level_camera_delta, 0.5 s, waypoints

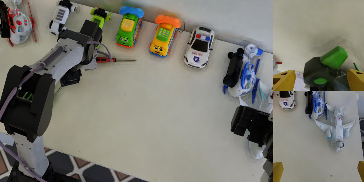R 285 736 155, 14 88 46, 95 2 -31, 94. L -242 1014 390, -51 85 11, 27 28 -92, 63. Camera 1061, 0 95 30, 100 0 0

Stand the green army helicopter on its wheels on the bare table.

R500500500 L488509500499499500493
